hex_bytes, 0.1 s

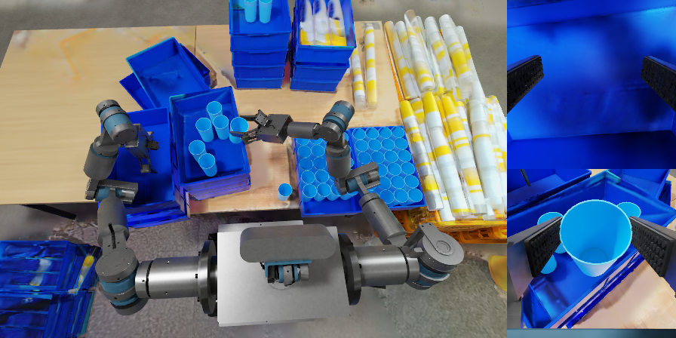R -57 817 478, -71 58 40, 48 0 87, 62. L -377 939 398, -1 100 3, 5 3 -100, 93. Camera 1271, 0 93 36, 100 0 0

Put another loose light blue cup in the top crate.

7EA7D091A7F87EF800A04800800800800800800027
